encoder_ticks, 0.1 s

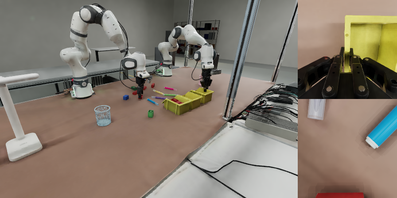R joints 26 19 15 -138 -12 157 12, 359 -190 19, -1 0 -100, 65 -76 -1, 85. L joints -20 48 -7 -78 9 138 -25, 713 208 72, 14 -8 -99, -6 -100 7, 10. Camera 1295 -925 505, -69 61 -40, 66 75 0
2339,2267,2219,477,1908,3832,2184,85,1824,2597,1967,1159,2148,3617,1763,10

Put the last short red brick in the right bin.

2344,2263,2212,472,1895,3837,2194,45,1824,2597,1967,1159,2148,3617,1763,0
